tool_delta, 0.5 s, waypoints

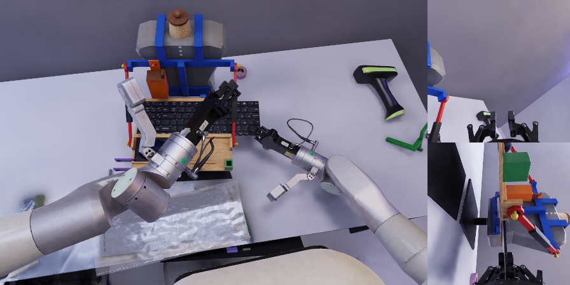R 109 749 353, -86 -1 51, 0 -100 -1, 5. L 26 485 320, 57 -3 82, 51 -76 -39, 19. Camera 848, 0 92 39, 100 0 0

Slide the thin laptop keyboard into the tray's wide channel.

R510499515500500500498 L500500500500500500501
